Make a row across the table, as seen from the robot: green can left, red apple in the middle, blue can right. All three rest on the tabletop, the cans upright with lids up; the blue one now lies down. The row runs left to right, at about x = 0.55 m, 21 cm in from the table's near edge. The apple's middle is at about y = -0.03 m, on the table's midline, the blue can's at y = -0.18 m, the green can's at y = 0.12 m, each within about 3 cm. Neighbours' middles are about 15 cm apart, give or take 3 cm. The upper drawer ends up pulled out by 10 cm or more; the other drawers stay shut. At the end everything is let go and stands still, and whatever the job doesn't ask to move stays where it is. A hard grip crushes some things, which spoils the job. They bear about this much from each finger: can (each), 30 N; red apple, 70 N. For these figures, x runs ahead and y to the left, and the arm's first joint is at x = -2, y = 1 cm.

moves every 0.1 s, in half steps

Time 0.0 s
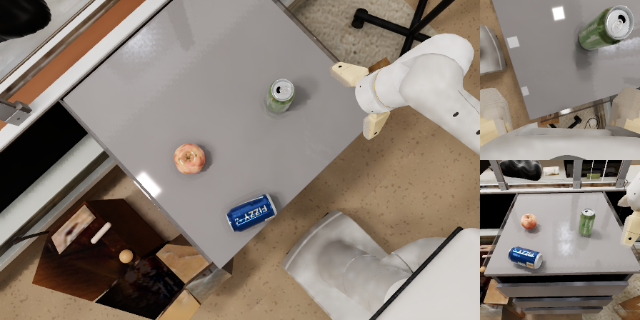C586 R564714297475597505549517415158e639671223

R468506490
R437510483
R401516472497498500500
R383520468496498502500
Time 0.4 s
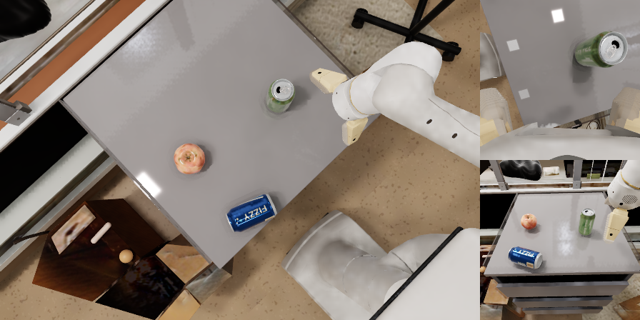C586 R550716293475597505548517414158e634671228

R372524465493498502500
R374522466492498503500
R372524465490498505488
R372524465489498503488
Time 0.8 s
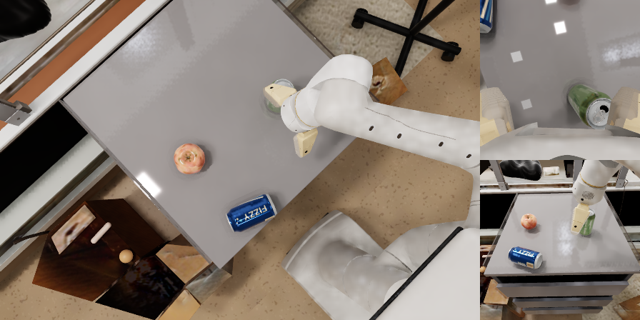C586 R527719287473596500548513413153e623673236

R372526465489498503480
R372528462489498503485
R374528460489498503480
R374528460487500502487
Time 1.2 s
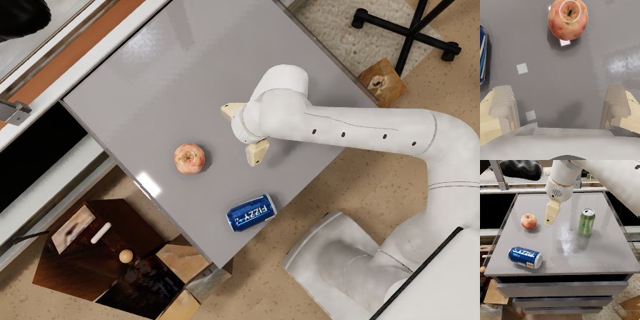C586 R497724278470595491548507412124e603677246

R376528460486500503491e401518523
R378530459486498503500e403518517
R402524468490500502500
R421520474493500502500
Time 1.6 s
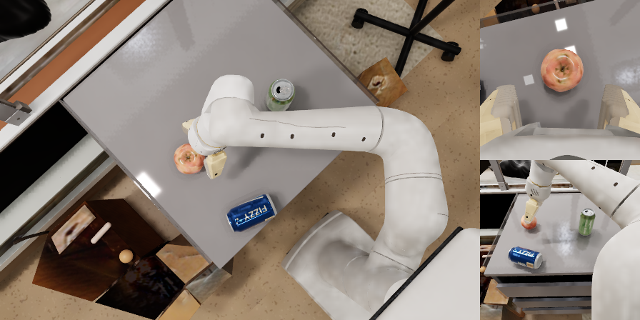C586 R475729270468593483548501412119e585681250

R458510489
R486506498
R499502504
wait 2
R494526497
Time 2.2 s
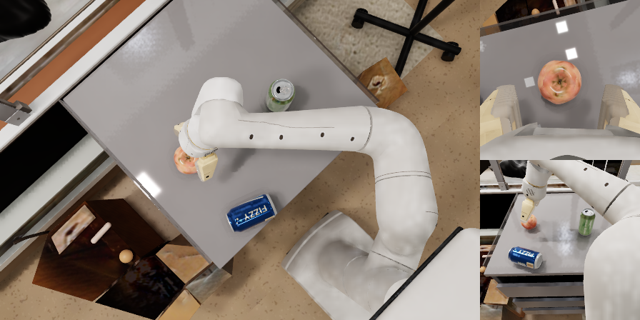C586 R471731269467593482548500412119e581683251

R488550495
R488558492
R488556492
R491544495
